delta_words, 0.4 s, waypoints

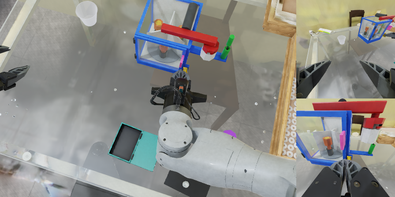R 95 765 349, 15 38 91, 99 0 -16, 0. L -355 680 355, 53 58 62, 75 1 -66, 79. Camera 834, 0 94 34, 100 0 0

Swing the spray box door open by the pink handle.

R left 6 up 30 near 24 tipaway 1 ccw 1 tipleft 10 open 41
